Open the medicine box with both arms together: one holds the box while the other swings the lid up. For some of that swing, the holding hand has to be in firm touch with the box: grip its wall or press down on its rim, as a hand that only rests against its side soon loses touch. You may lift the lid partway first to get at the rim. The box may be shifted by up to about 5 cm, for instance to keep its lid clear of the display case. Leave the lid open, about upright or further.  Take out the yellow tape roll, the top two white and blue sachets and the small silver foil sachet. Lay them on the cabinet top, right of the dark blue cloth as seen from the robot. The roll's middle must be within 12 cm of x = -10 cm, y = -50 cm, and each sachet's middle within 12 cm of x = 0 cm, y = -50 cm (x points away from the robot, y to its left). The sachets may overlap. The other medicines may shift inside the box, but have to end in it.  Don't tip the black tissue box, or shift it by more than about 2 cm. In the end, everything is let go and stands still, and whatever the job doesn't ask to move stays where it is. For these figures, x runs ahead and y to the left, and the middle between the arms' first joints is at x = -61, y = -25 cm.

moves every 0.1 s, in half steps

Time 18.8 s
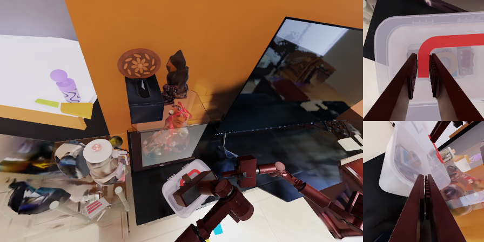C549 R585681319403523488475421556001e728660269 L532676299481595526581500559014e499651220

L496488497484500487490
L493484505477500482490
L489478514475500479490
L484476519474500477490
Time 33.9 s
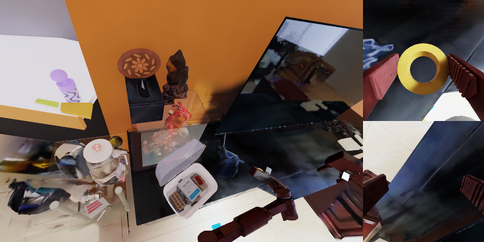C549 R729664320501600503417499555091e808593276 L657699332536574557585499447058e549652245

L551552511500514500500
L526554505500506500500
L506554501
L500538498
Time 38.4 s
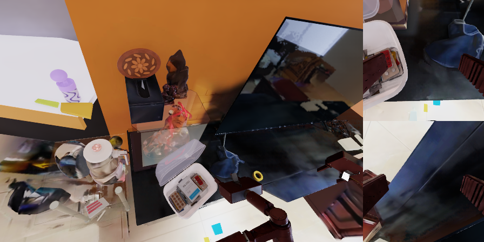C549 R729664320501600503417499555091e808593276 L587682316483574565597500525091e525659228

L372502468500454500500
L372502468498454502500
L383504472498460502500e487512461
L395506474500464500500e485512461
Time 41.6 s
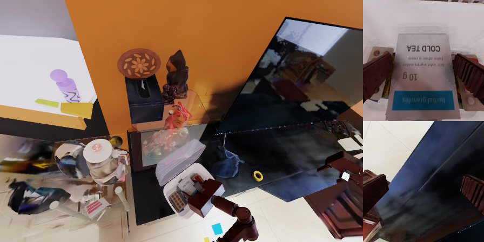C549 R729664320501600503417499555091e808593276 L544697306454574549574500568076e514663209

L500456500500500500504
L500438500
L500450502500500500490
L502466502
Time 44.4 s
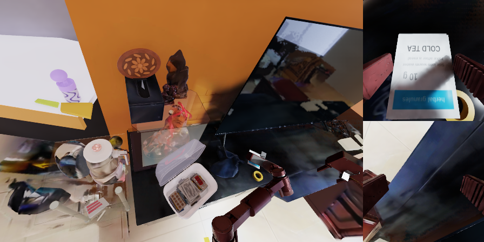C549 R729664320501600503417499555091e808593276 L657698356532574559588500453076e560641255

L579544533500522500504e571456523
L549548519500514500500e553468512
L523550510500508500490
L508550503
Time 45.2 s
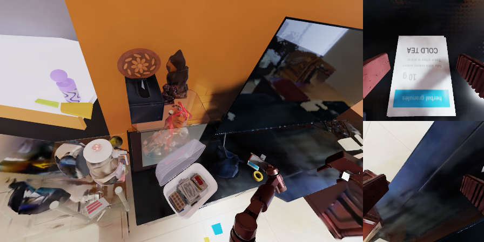C549 R729664320501600503417499555091e808593276 L667713360538574555583499444086e573636257

hold
hold
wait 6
L500486500
L498470498
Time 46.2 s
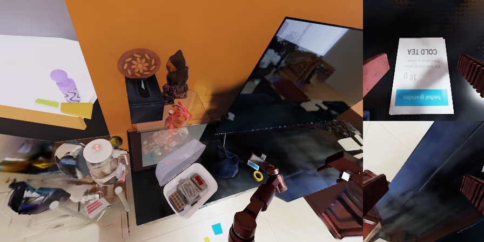C549 R729664320501600503417499555091e808593276 L667711359538574555583500444087e571635258

L485440493500496500481
L474416487500494500481
L432428473500484500494e408498515
L396446458500472500500e392514500
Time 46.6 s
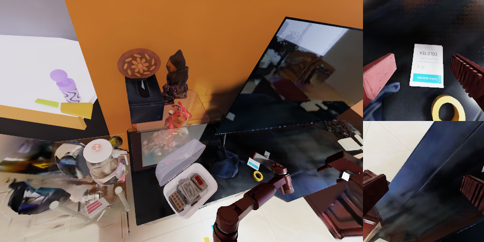C549 R729664320501600503417499555091e808593276 L657695355533574559588499453069e556635260

L380456453502470502500
L383460450502470502500
L381464452500468502500
L381468450500468500500
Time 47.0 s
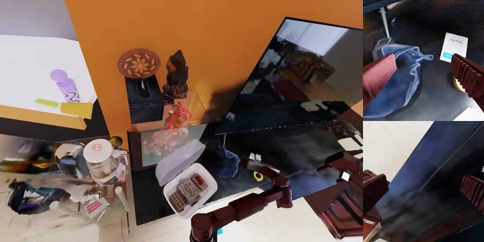C549 R729664320501600503417499555091e808593276 L632686344517574565597500476068e538641255

L379474449500468500500
L378480447500466500500
L378488445500466500500e451534448
L380496445500466502500e456534443
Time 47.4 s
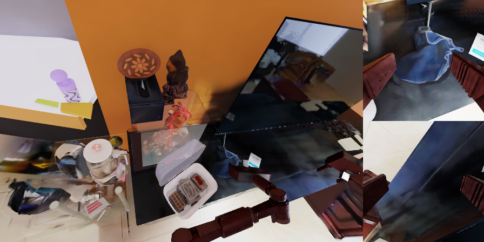C549 R729664320501600503417499555091e808593276 L605682332499574567600500501068e525647245

L378502443500464500500
L378504443500464500500
L378504443498462502500
L380502443498462500500
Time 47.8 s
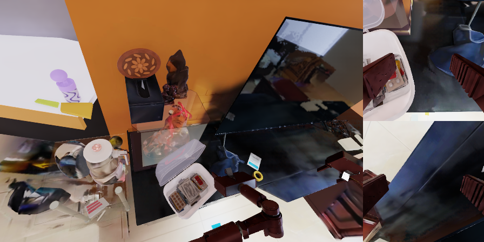C549 R729664320501600503417499555091e808593276 L579682320480574564595500530068e516652234

L380502443500462500500
L378502443500462502500
L397510451500468500500e473520438
L414516460500476500500e479520437
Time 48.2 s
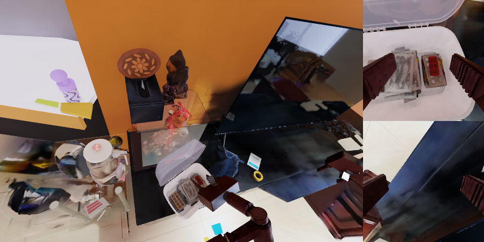C549 R729664320501600503417499555091e808593276 L555683309464574557584500554068e508655222

L438530470498486500500
L459536480
L472532487
L479528490
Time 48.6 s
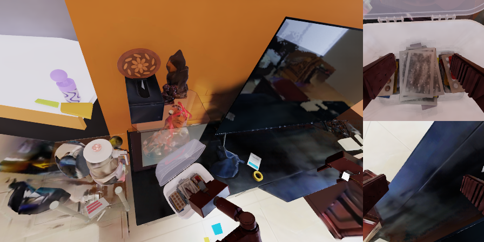C549 R729664320501600503417499555091e808593276 L546689305462574555582500557068e503656214

L491516494e501508482
L496504497e508508491
hold
hold
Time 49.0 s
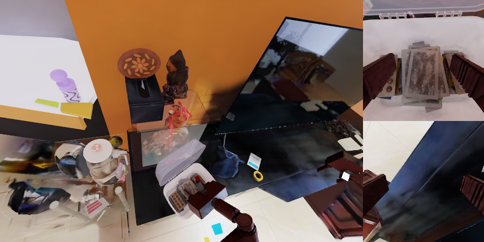C549 R729664320501600503417499555091e808593276 L545691305462574555582500557068e503656211

hold
L500508502500504500500
L500518502500510500500
L498528500500512500500
L496536499500510500500
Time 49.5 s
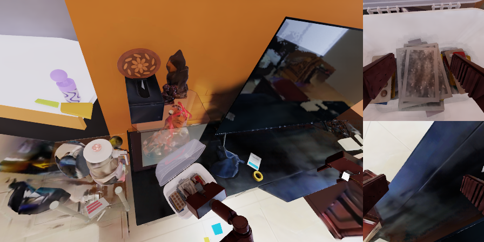C549 R729664320501600503417499555091e808593276 L545695306466574558586499552068e500656208

L498528500e500506478
L500518500e509510485
L500510500
L498502500
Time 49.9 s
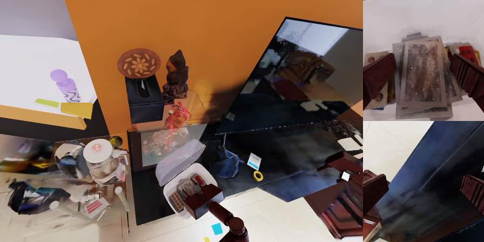C549 R729664320501600503417499555091e808593276 L545699305467574558586500550068e500656205

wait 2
L500502500
L500504500
L500504500
L500504500
L500506500
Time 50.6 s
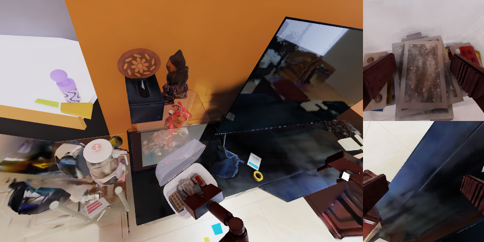C549 R729664320501600503417499555091e808593276 L545699306466574558586500550068e500656205

L500506500e510508492
L500500500
L500500500
hold
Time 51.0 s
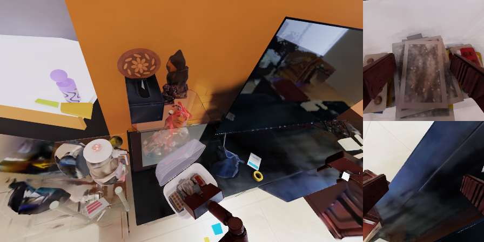C549 R729664320501600503417499555091e808593276 L544699306466574558586499551068e501657204

hold
L500502500500500500479
L500500500500500500479
L500500500500500500493
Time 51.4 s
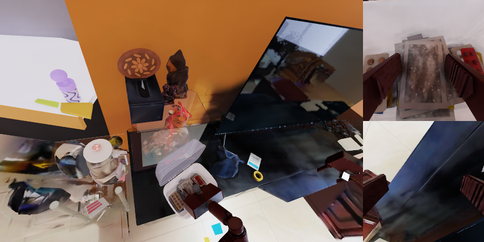C549 R729664320501600503417499555091e808593276 L544699306466574558586500551053e501657204

L500500500500500500494
L500500500500500500494
L500500500500500500504
L500488500
L500476500
L500452498
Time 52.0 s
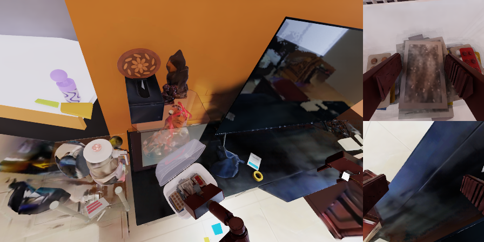C549 R729664320501600503417499555091e808593276 L544698305466574558586500551053e501657205

L500430500
L500444502
L500464502e516510503
L500484502e515510497
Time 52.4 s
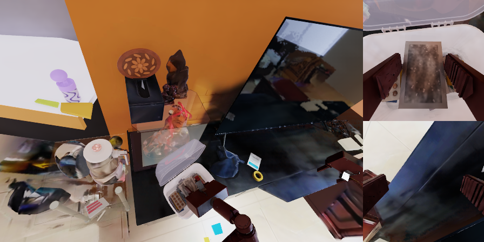C549 R729664320501600503417499555091e808593276 L544686306466574558586500550053e503657208

hold
hold
hold
L513492505
L524486511
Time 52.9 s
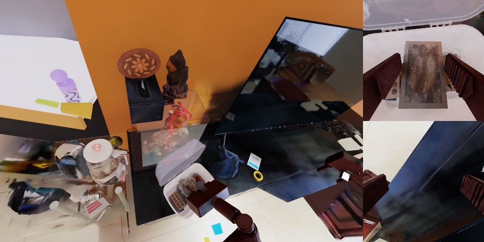C549 R729664320501600503417499555091e808593276 L546685306466574558586500551053e505658209

L559486521500508500500
L586486528500518500500
L612490533502528500500e556512539
L624496535502532500500e558512537
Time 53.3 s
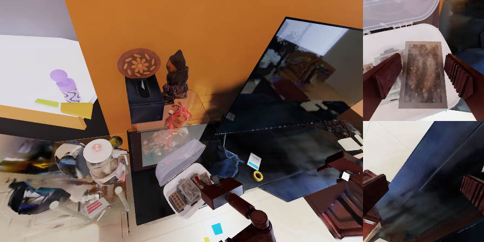C549 R729664320501600503417499555091e808593276 L566683312475574563593500536053e514660218

L630498534500534498500
L630498534500534500500
L628498536500534500500
L628498536500534500500
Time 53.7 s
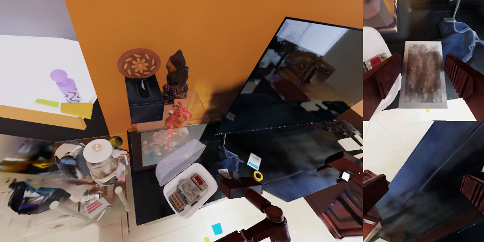C549 R729664320501600503417499555091e808593276 L594683320493574567599500511053e525659228

L628498536500532500500
L630498536500532500500
L630502536500532500500
L628506536500532498500
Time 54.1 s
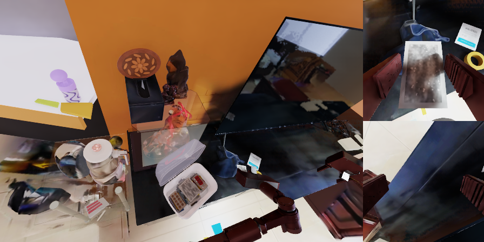C549 R729664320501600503417499555091e808593276 L618684327507574566599500489053e536656238

L626514533500530498500
L626522533502530500500
L626528535502530500500
L622530535500528500500
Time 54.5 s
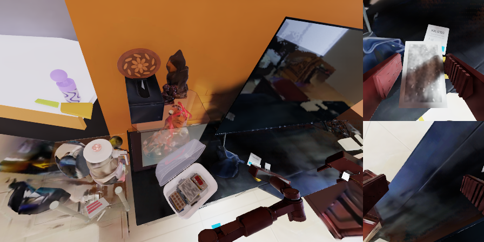C549 R729664320501600503417499555091e808593276 L649690335524574563593500464053e551650247

L622532533500528500500
L624536533500528500500
L618538532500528500500
L614536531500526500500
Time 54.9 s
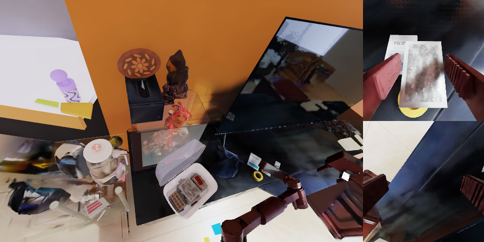C549 R729664320501600503417499555091e808593276 L672697341536574557585500447053e566643252

L582542521500518500500e568458519
L551546511500510498500e547470511
L521548508
L504548503
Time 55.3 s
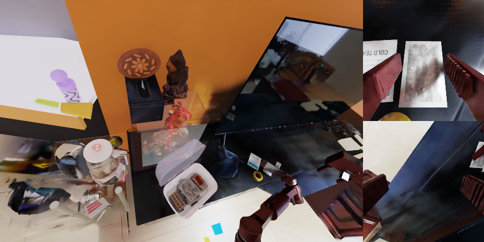C549 R729664320501600503417499555091e808593276 L684709345541574553579499439053e578637254

L500536500
L500522498
L500510500500500500514
L500502500500500500509e499492508
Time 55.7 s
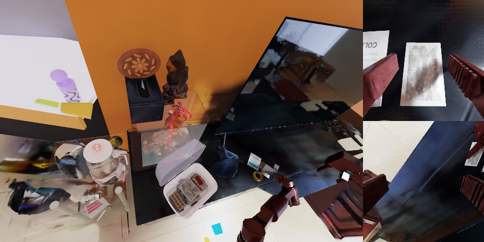C549 R729664320501600503417499555091e808593276 L684713345541574553579500439063e580638253

hold
hold
hold
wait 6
L500484500
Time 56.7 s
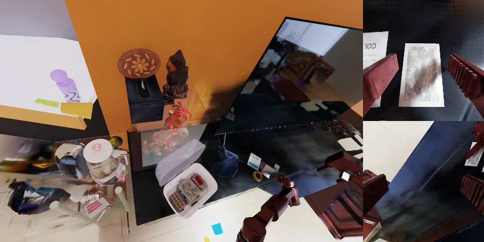C549 R729664320501600503417499555091e808593276 L685712344541574553579500439063e579637254

L498468498
L490432488500500500529
L480402478500500500529
L468400466502500500508e422478536
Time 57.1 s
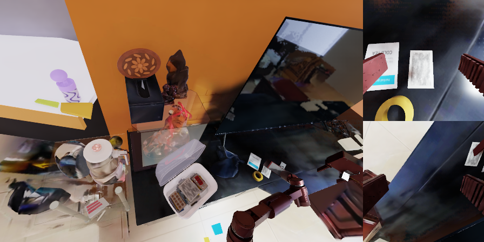C549 R729664320501600503417499555091e808593276 L682696340542574553579499439091e570635258

L453408455e419482532
L461438468
L477464482
L492482490
